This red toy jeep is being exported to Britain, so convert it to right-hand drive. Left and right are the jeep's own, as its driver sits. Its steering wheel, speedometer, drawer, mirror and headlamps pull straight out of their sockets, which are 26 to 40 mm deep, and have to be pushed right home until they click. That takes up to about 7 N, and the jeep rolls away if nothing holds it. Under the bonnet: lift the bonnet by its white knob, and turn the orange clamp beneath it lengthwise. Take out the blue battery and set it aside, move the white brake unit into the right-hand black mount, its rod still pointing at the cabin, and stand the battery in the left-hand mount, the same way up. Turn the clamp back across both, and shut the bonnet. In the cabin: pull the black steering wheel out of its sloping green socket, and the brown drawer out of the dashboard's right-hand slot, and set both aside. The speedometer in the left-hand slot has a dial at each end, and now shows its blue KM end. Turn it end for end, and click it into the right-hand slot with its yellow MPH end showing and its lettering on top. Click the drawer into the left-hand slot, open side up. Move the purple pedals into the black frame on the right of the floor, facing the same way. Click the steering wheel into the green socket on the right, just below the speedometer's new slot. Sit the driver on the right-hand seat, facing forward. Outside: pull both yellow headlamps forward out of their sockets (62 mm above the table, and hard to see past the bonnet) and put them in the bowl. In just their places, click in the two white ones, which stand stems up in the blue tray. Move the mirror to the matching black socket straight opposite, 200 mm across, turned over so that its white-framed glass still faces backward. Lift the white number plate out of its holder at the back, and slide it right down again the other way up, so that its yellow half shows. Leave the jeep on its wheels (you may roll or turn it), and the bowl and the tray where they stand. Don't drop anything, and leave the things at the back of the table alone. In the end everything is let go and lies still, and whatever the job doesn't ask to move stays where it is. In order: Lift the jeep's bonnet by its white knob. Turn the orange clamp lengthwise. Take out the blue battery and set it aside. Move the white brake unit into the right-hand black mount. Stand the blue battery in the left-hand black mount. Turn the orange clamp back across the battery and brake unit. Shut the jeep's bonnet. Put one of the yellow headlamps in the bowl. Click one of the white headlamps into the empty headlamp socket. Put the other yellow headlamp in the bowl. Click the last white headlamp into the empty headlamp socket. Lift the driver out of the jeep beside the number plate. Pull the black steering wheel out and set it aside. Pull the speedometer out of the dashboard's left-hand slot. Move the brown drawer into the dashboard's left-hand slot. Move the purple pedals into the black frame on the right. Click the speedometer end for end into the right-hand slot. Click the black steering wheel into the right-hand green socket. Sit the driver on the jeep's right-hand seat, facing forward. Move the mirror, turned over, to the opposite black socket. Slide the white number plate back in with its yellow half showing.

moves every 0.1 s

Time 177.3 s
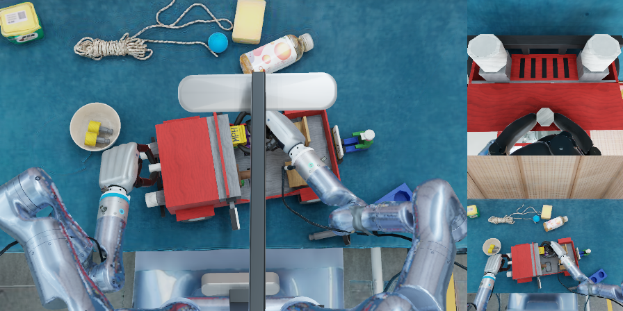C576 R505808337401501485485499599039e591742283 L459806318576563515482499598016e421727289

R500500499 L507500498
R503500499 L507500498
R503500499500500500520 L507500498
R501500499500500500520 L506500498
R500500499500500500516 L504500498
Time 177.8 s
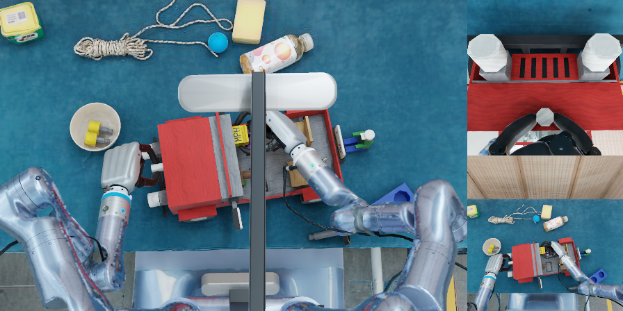C576 R506807336401500485485499599046e591742283 L461806318577562513483499599016e421727289

R500500500500500500506 L503500498
hold
hold
hold
R507485497500499499500
R514470494500499498500
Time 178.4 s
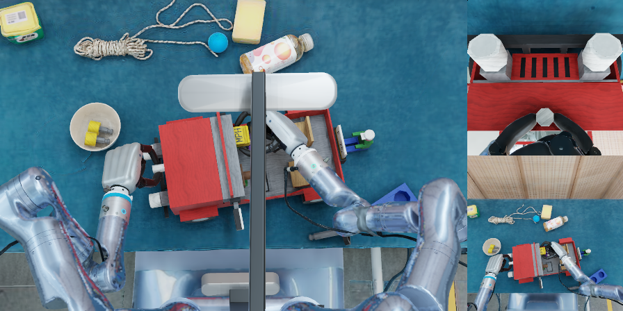C576 R507804335401501483483500599048e594739283 L461806317578562513484500599016e421727289

R524474490502500495500
R529487483502501494500
R531494479502501493500
R531495478502500493506
R531496478502500494506
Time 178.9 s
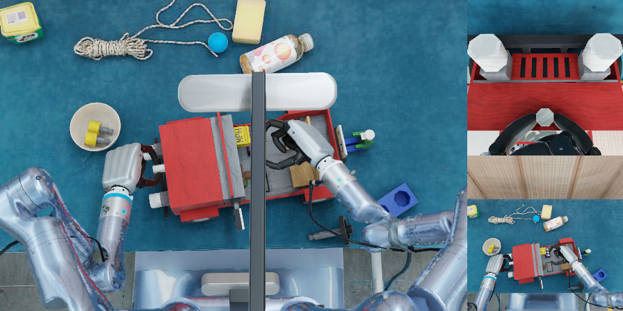C576 R518797326402511483483498598049e604729280 L462806317578562513484500599016e421727289

R531498478502501493505
R520499486502501495500
R520500486501500496512
R525500480502500494511
R530501477502501492507
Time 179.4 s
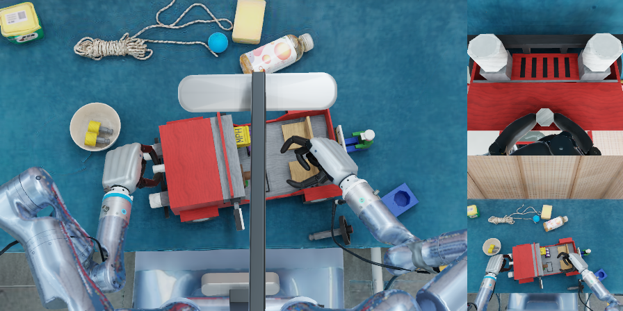C576 R531797317404521484483496598058e612723273 L462806317578562513484500599016e421727289

R519500485501501496500
R520502486501500496512
R525503480502500494512
R530505476502501492508
R519502485501500495500
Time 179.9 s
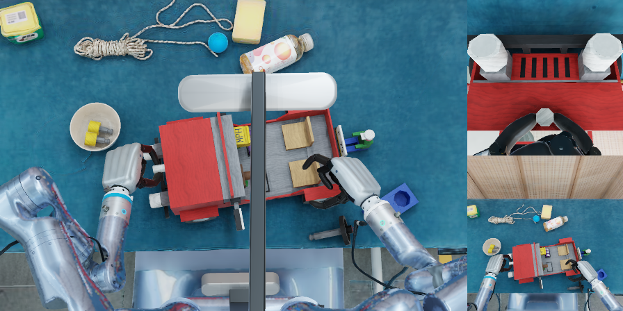C576 R543798307406531485483495598066e618720265 L462806317578562513484500599016e421727289

R519504486501500495512
R524506481502500493512
R530510476501501492508
R519506486501501495500
R519508487501500494511
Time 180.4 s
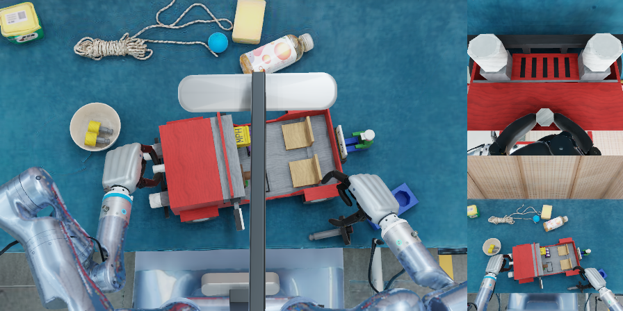C576 R553801298410541486483494598076e621718259 L462806317578562513484500599016e421727289

R523512483501500493511
R529517479500501491508
R517510487500501494500
R515514489500500494505
R519521488500500492505
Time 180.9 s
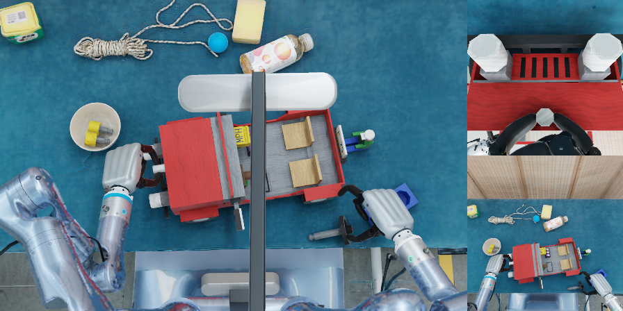C576 R562807292415551487482495598083e622719254 L462806317578562513484500599016e421727289

R521525485500501492500
R513516490500501495500
R507515495499500496500
R505517498499500496500
R505518498499500496500
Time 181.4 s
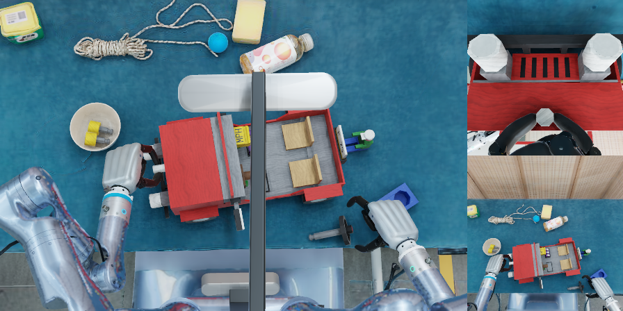C576 R569818288421560487482498598084e622725252 L462806317578562513484500599016e421727289

R504514499499500497500
R504511500499501497500
R503509500
R502508500500500499500
R503508500500500498500
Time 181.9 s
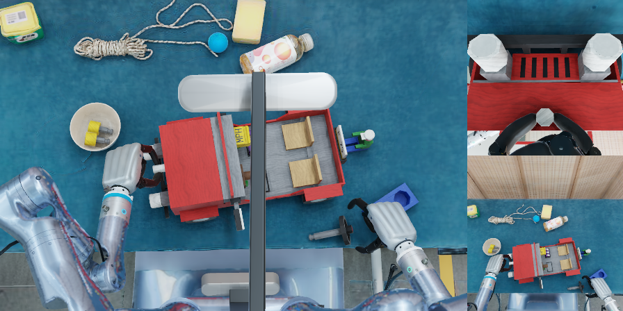C576 R571823288423563487483499598084e621728251 L462806317578562513484500599016e421727289

R502507499
R503507499499500498500
R502505500
R501502501
hold
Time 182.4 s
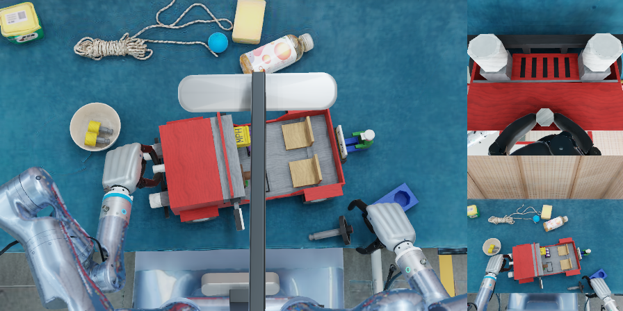C576 R571825287424564487483500598084e621730251 L462806317578562513484500599016e421727289

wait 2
R494504500
R487507499500501500500
R485506498
R489504498
R495501499500501500460
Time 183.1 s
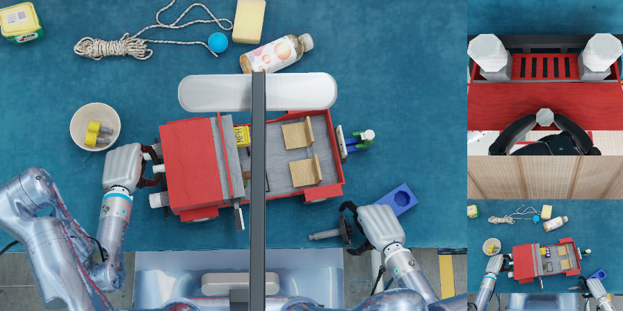C576 R566827287424564487483500599077e619733251 L462806317578562513484500599016e421727289

R498500500500501500460
R500500500500500500460
R500500500500500500460
R500500500500500500460
R500500500500500500460
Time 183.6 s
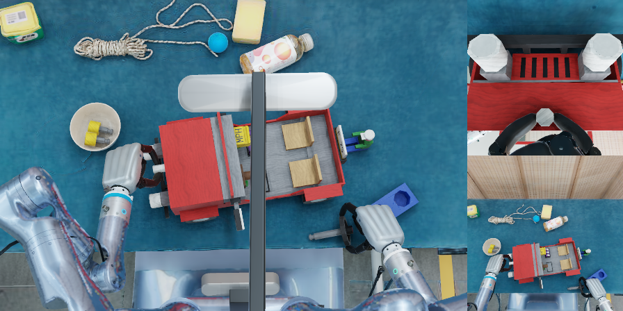C576 R566827287424564487484500599065e619732251 L462806317578562513484500599016e421727289

R501483501500499501490
R501467501499499502490
R498455512498498502490
R493452521497497503490
R484459533498497503490
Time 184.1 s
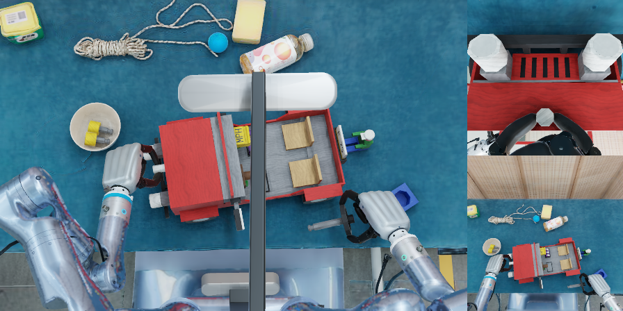C576 R563809293422560483481503598065e621717258 L462806317578562513484500599016e421727289

R477468539499497502490
R475479536
R479487532
R479491528
R485493519
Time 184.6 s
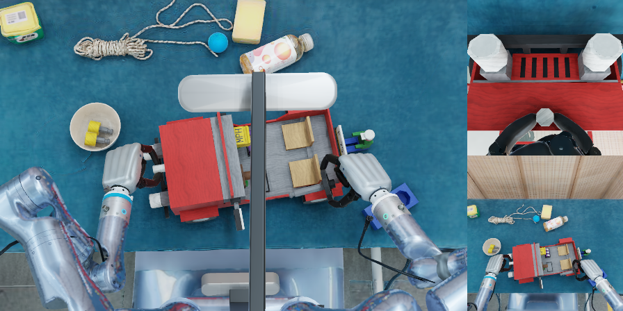C576 R552800309421559481478503598065e615708271 L462806317578562513484500599016e421727289

R484496518501499501490
R481497523
R475495529502499500490
R484497519
R483498518501501499490
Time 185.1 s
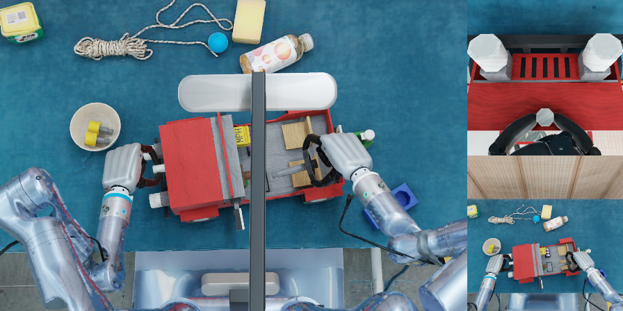C576 R543799319422559481478501597065e609709279 L462806317578562513484500599016e421727289

R480499523
R473497528501501499490
R483499518
R482503512501502498490
R480508513502505495490
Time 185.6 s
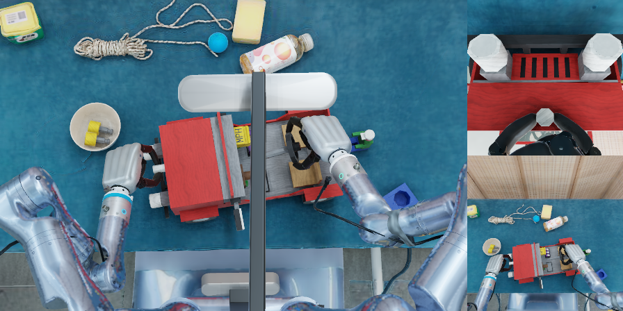C576 R534799327424562484480500598065e600711287 L462806317578562513484500599016e421727289

R482517509501503497490
R492524505
R500520502
R497511506
R496507513
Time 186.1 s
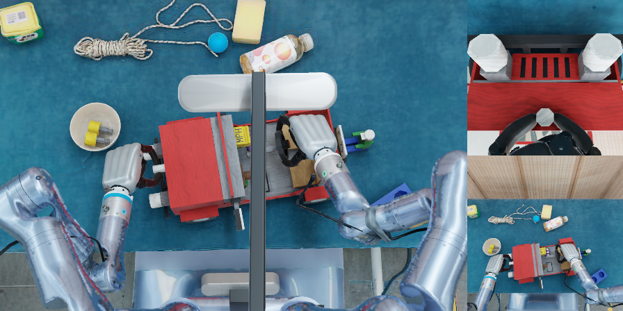C576 R529807332425565486482500598065e593719291 L462806317578562513484500599016e421727289

R496505513
R496503510
R497502509
R497501508
R497501507
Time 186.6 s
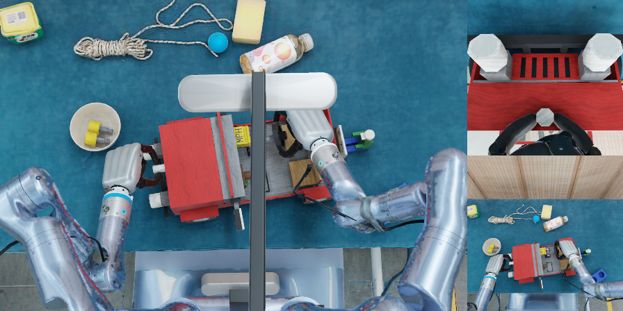C576 R528809337425565486482500598065e591719292 L462806317578562513484500599016e421727289

R497500507
R498500507
R498501506
R499501503
R499500501
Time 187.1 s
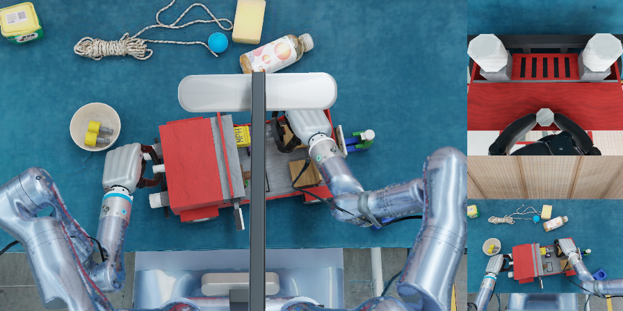C576 R527809339425565486482500598065e590719293 L462806317578562513484500599016e421727289

hold
hold
R497500500
R495500500500499500490
R494501500
R494501500
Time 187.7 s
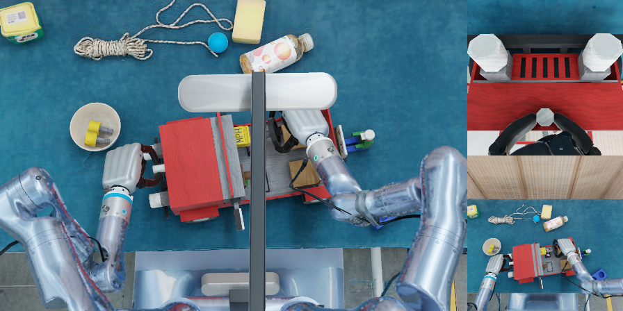C576 R525810339425565486481500598065e589720293 L462806317578562513484500599016e421727289

R494502499
R495501500
R493502499
R491502498
R491502497
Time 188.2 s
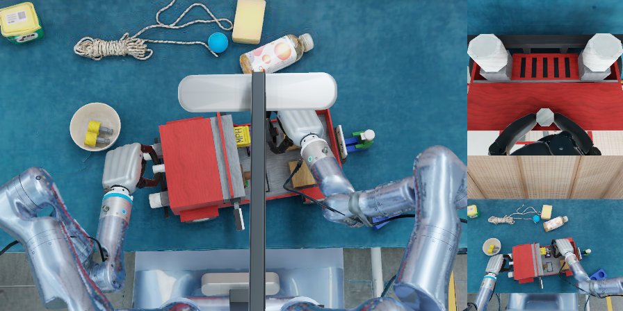C576 R523810339425565486482500598065e587721294 L462806317578562513484500599016e421727289

R492502498
R492502498500501500490
R493502498
R493502498
R493502499
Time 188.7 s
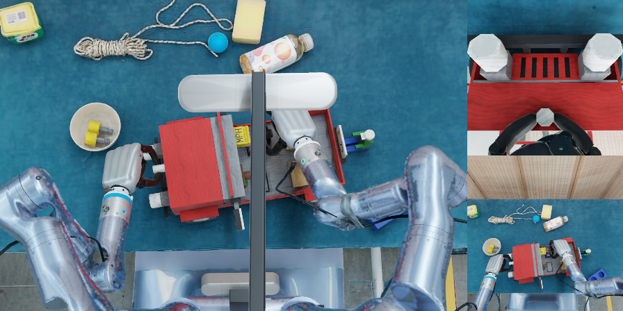C576 R520812338425565487483500599065e584723294 L462806317578562513484500599016e421727289

R493502499
R492502498
R492502498
R493502499
R491502498
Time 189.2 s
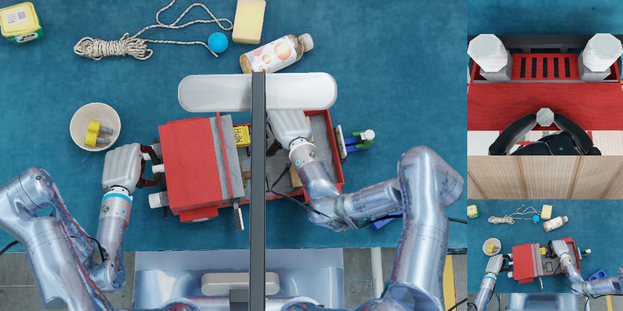C576 R518813338425566488483500599065e582725295 L461806317577562513483500599016e421727289

R489501497499498501490
R489499494499496502490
R488498490498495502490 L503500500
R486499489498496502490 L503500499
R485501489499497501490 L503500499
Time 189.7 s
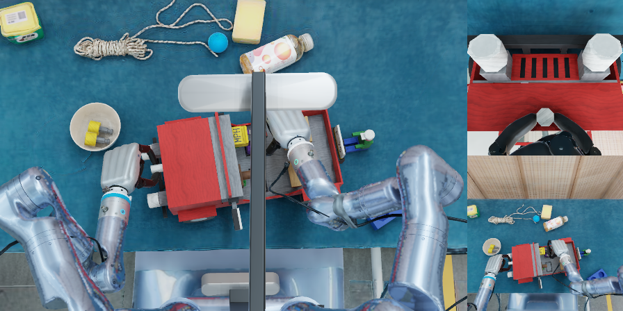C576 R517812338426566487482499598065e581725295 L460806317577562514483500599016e421727289

R483502488 L503500500
R500500500500500500490 L504500500
R500500500 L505500500
L505500500
R497500498 L504500499
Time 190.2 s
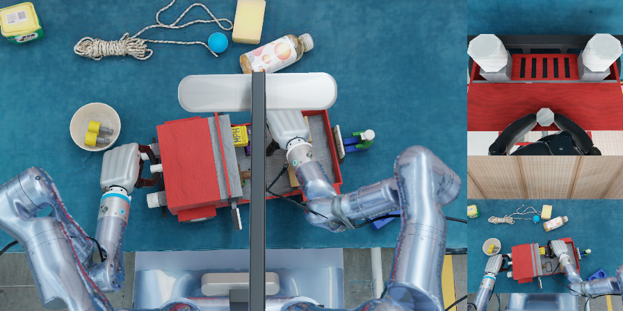C576 R517813338426566488483499599065e581725295 L460806318577562514483500599016e421727289

R497500498 L504500499
R497500499500500500520 L504500499
R497500499500500500520 L504500499
R497500498500499500516 L504500499
R500500499500500500506 L504500499
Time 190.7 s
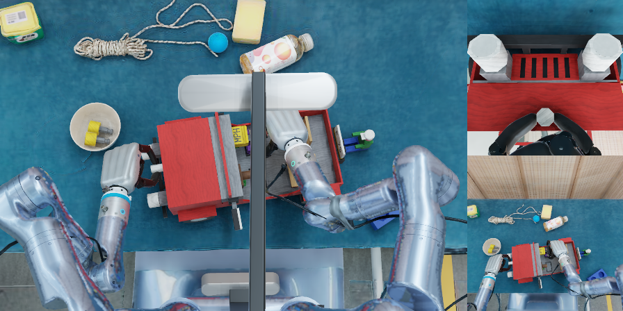C576 R515813338426566487482499598073e580725295 L461806318577562514483500599016e421727289

L503500499
R502500501 L503500499
L501500500
R501480500501499499500 L501500500
R501461499503498497500
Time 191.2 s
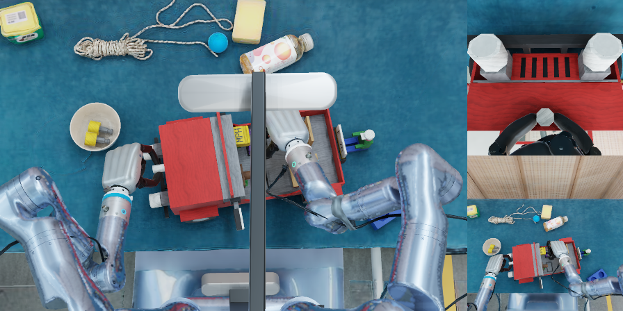C576 R516811336427566486482500598073e581723295 L461806317578562513484500599016e421727289

R519453503506497494500
R537457501506495491500
R544470503505496491496
R538482502504497493500
R536489499503497493500
